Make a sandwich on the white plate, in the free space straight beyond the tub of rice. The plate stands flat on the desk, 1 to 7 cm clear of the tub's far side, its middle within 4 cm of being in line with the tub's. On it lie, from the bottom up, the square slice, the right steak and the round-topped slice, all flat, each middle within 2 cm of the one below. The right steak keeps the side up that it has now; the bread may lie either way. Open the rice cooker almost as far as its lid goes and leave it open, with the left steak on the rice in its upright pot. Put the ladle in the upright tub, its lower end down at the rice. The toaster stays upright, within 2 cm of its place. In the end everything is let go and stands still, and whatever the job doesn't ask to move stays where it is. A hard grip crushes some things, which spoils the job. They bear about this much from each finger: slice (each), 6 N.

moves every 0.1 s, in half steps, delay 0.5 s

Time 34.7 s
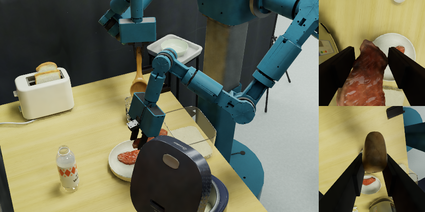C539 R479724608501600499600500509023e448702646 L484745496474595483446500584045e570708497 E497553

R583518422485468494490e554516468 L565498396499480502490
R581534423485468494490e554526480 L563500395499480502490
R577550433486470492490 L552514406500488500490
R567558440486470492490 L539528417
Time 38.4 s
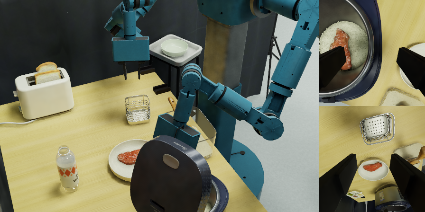C539 R470735586501598480600498500046e451711653 L504744474477594477429500571072e585713489 E497553

R367498538506548499500 L459564602501514498500
R367496538507548498500e475476504 L461568598501514498500
R368498536505550496482e479474494 L466564589501512498500
R372498534502548497482 L469558582501510498500e485512566
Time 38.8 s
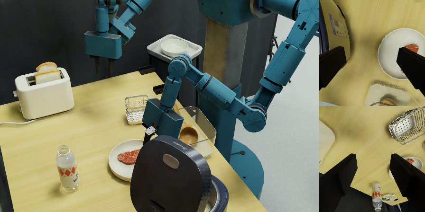C539 R441735594497599485593497462046e445710660 L493749499475595479437500578072e576715501 E497553

R382498534504544498492 L478540556501508498500e489510554
R392498531505540496500 L488524536
R427496521504526498500e485468484 L494510518
R458496513503516500500e495484484
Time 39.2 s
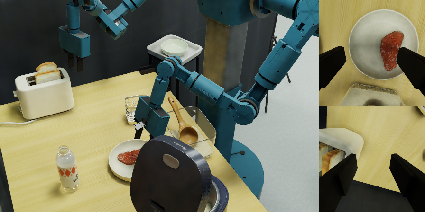C539 R411734602493599491572498431041e437704664 L484763520474595483446500584072e571718513 E497553

R482498501500508500500
R496498499
hold
hold
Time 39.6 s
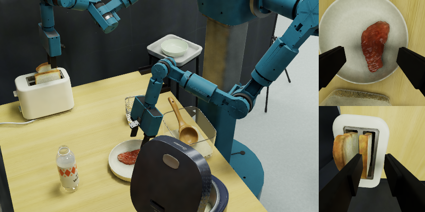C539 R386734609493600496547500412030e431696664 L480771531474595484450500587072e569720522 E497553

hold
R497510498500498500495
R494522495500498500495
R495536496
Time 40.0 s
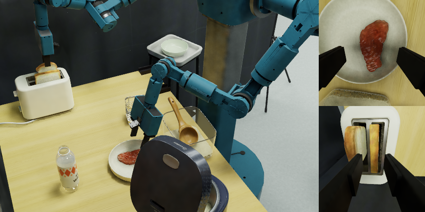C539 R382734611493600497541500409029e430694663 L480771531474595485450500587072e569720522 E497553

R495546496501498498500
R498546499
R501542498
R502536501
R502528501e515518496
R500514500500500500495e512512494
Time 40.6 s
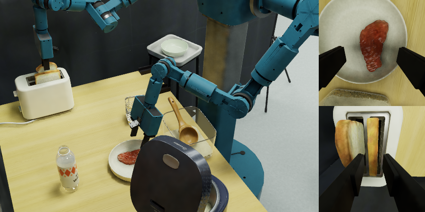C539 R381739610493600496542499409026e431695663 L480771531474595485450500587072e569720522 E497553

R501504498498500499495
R500500500500500500495
R500500500500500500495
R500500500500500500495
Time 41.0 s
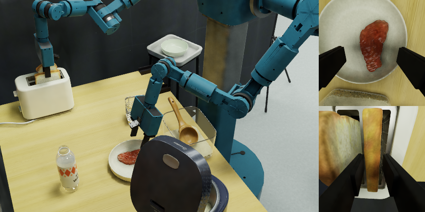C539 R380748610493600497543500410026e433698663 L480771531474595485450500587072e569720522 E497553

R500500500500500500495
R500500500500500500495
R500500500500500500495
hold
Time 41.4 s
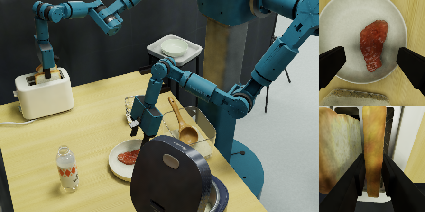C539 R380749610493600497543500410019e434699662 L480771531474595485450500587072e569720522 E497553

hold
hold
hold
R500484500
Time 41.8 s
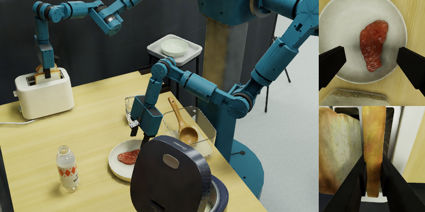C539 R380749610493600497543500410014e434699662 L480771531474595485450500587072e569720522 E497553

R500468500
R500446500
R500428500
R497422498
R497422498
R498440499e494476478
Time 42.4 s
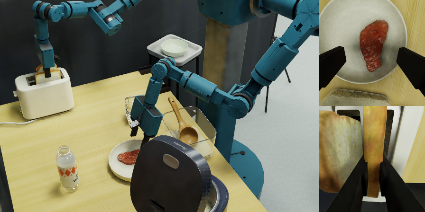C539 R381747610494600497543500410012e433698662 L480771531474595485450500587072e569720522 E497553

R498458499e500484480
R501478496
R500494497
hold
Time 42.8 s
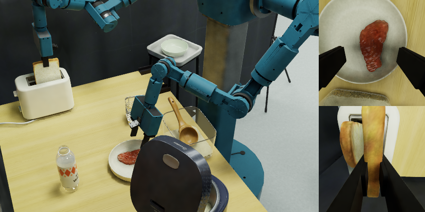C539 R381731610494600497543500410012e431692659 L480771531474595485450500587072e569720522 E497553

hold
L495514496500502500500
L492528494
R513498490497500498500 L492546491500504500500
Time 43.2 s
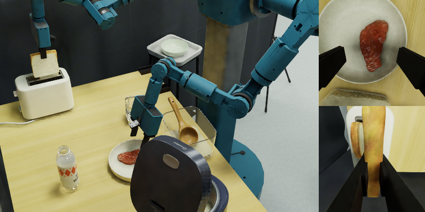C539 R380725610493600497543500409012e430689657 L480771531474595485450500587072e569720522 E497553

R524496481492500497500 L487560490500506500500
R551490458485500494500 L493556492
R574486438480500490500 L498546496e504508518
R588492426477498488500 L501536498e504508521
R595500419474498485500 L503532500
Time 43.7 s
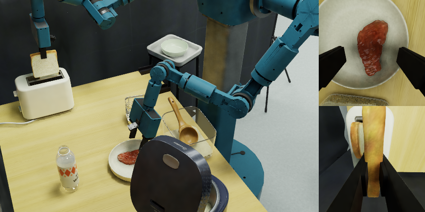C539 R381725609494600496542500409012e430689657 L478775531473595485451500587072e569720523 E497553

R595520419472498487500e567556463 L502516501501500498460
R593538422472498487500e578566468 L502502501500500497460
R594550423474498485500 L498486499498500499460
R592560429474498485500 L500474500500500500460
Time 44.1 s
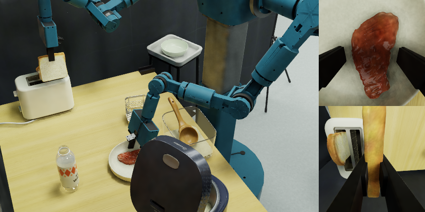C539 R393723599499599484542486410012e435694653 L476787529473595485453500588072e570721523 E497553

R591564431474498485500 L500450497502500501460
R590564432475498484500 L499430492499500502460
R588560431475498487500 L503434460
R591562431475498487500 L508442432
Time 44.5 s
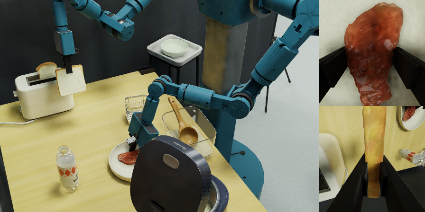C539 R414728581510593464541463416012e448706647 L477789529474595485453501588058e570721525 E497553

R591564431474500485500 L515450409
R588562431474500485500e564538528 L516456395
R593562432475498484500e556532529 L515462402
R590560432475498487500 L514466414
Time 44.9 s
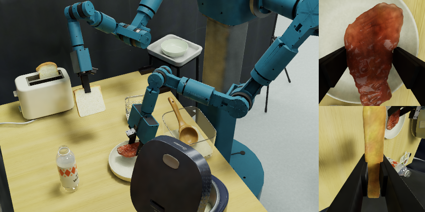C539 R435742563520580443536440429012e467720648 L477776527473595485453500588058e569720521 E497553

R582558439478498486500 L510476440
R577552443480498487500 L505484464
R554538461486500492500e513508512 L503494482e503488475
R532520477492500494500e491506518 L501498496e501490481
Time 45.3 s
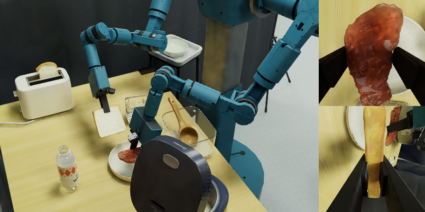C539 R452753549527565429530424442012e482728651 L480768509473595485453500588058e571717511 E497553

R516514495
R503504500
hold
hold
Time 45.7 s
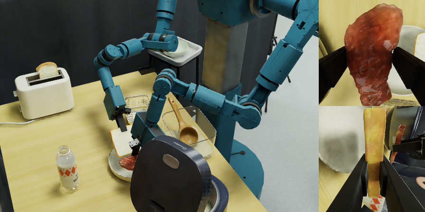C539 R468764535533550420524413456012e492731652 L482763498473595485453500588058e573715503 E497553

R502514494
R507528488
R510542483
R510548480e476494499
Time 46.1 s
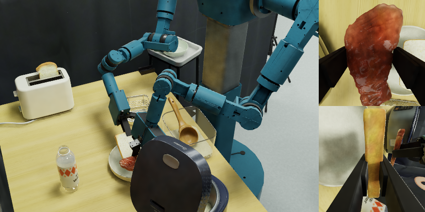C539 R472766533535547419522412459012e492732654 L482763497473595485453501588058e573714501 E497553

R508536486e469494505
R506530495
R502516497500500500540
R498502499500500500540
R498500499500500500540e484498508
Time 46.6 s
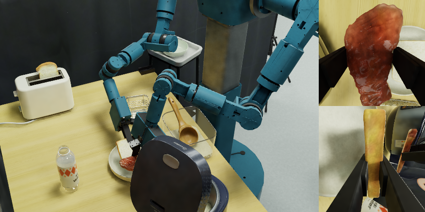C539 R473773530534547418522412459012e491731653 L482763497473595485453501588058e573714501 E497553

R500500500500500500532e484500508
R498502503500500500517
hold
hold
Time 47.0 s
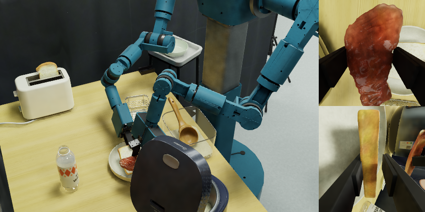C539 R474778529535547419522412459032e488730653 L482763497473595485453501588058e573714501 E497553

hold
hold
hold
hold
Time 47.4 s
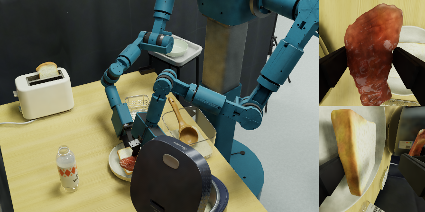C539 R474778528534546418522412459071e487730653 L482763497473595485453501588058e573714501 E497553

hold
hold
R493496512
R487492528
